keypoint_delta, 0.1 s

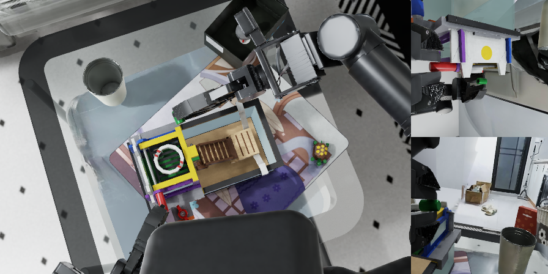R -46 951 254, -90 30 -32, 23 95 23, 18. L -87 998 68, 45 0 90, -1 -100 1, 15. Camera 1174, 0 98 21, 100 0 0

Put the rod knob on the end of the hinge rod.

R470525507501494503490461492 L500500500500515500500486500
